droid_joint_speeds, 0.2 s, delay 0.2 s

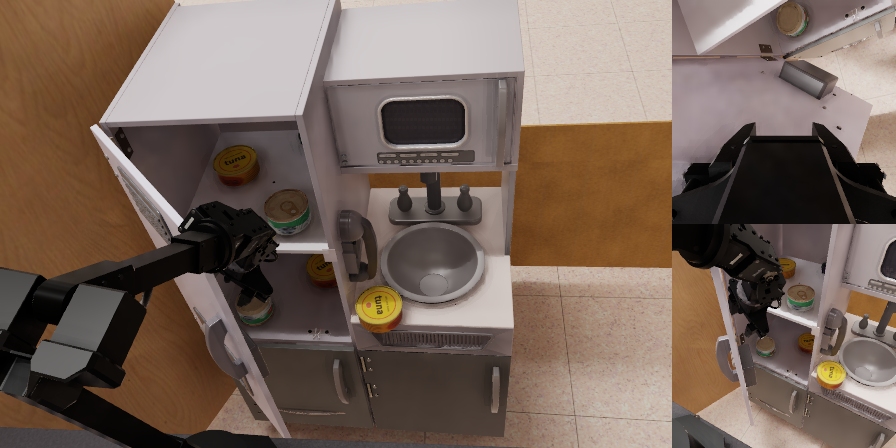R joints -10 -11 48 37 53 -12, 235 37 312, 22 44 -87, -31 -82 -49, 42. Camera -201 -250 891, 67 21 -72, 14 -98 -15

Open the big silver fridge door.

[0.76, -0.26, 0.34, 0.36, -0.63, 0.36, 0.25]
